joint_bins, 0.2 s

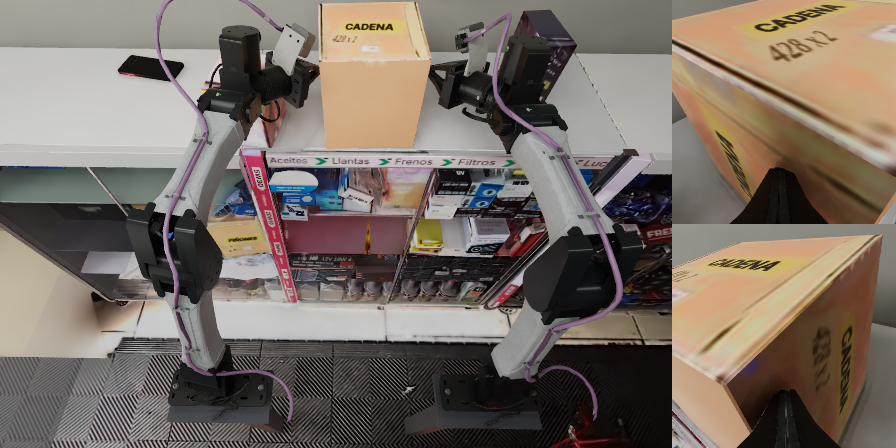R joints 5 104 105 -15 -34 2, 525 -141 197, 75 63 -19, 61 -78 -16, 0. L joints -11 111 115 -20 32 11, 537 90 186, 70 -67 -24, -70 -72 -5, 0. Camera -116 37 643, 54 1 -84, 2 -100 0

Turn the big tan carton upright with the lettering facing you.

128 128 127 130 127 129 1 128 129 129 128 128 128 0
